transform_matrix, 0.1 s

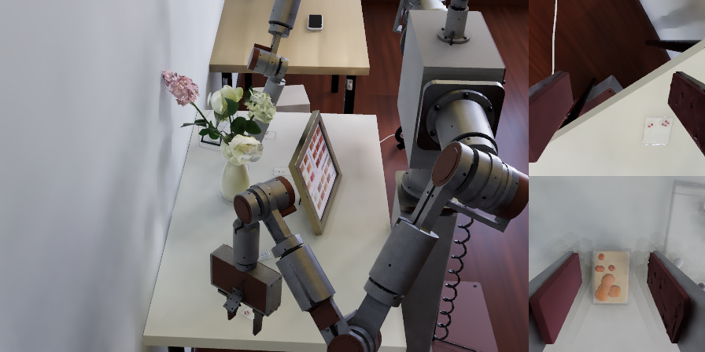R 483 -369 21, 33 -2 -94, -6 -100 0, 42. L 436 432 121, 3 4 -100, 82 -57 0, 61. Camera 339 1498 1289, 4 -80 -59, -100 -5 0
right matrix: 0.942 -0.061 0.331 0.483 -0.058 -0.998 -0.020 -0.369 0.332 -0.001 -0.943 0.021; gripper: 0.042
left matrix: 0.572 0.820 0.026 0.436 0.818 -0.573 0.043 0.432 0.051 -0.003 -0.999 0.121; gripper: 0.061

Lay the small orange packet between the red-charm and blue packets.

right matrix: 0.941 -0.061 0.331 0.482 -0.058 -0.998 -0.019 -0.369 0.332 -0.001 -0.943 0.017; gripper: 0.036
left matrix: 0.573 0.819 0.026 0.436 0.818 -0.573 0.044 0.432 0.051 -0.003 -0.999 0.121
